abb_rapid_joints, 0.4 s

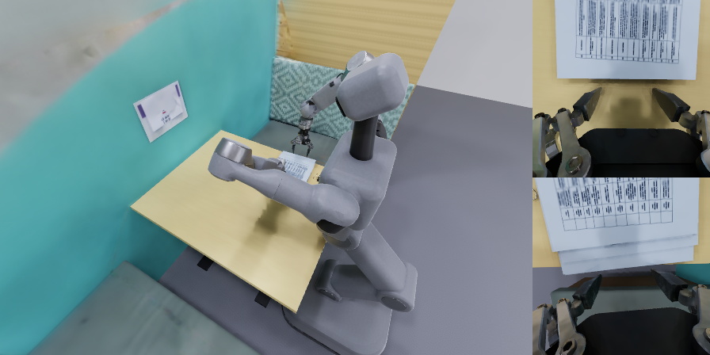R joints -96 -34 20 98 38 9 -41, 353 -437 15, -2 17 -98, 100 8 0, 88. L joints -49 -80 103 -113 -100 23 -6, 320 -90 15, 3 -38 -93, -100 -9 0, 88. Camera -23 672 991, 34 -61 -72, -87 -49 0
T_ROB_R: MoveAbsJ [-96.0,-33.7,19.6,97.6,37.5,9.5,-41.4], vmax, fine, tool0;
T_ROB_R: g_MoveTo 87.9;
T_ROB_L: MoveAbsJ [-49.2,-80.0,102.8,-113.3,-100.5,23.4,-6.2], vmax, fine, tool0;
T_ROB_L: g_MoveTo 87.8;

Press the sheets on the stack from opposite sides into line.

T_ROB_R: MoveAbsJ [-96.3,-34.1,20.5,99.6,38.0,7.7,-40.6], vmax, fine, tool0;
T_ROB_L: MoveAbsJ [-47.2,-80.8,100.4,-111.6,-100.7,25.6,-6.9], vmax, fine, tool0;
T_ROB_L: g_MoveTo 87.9;
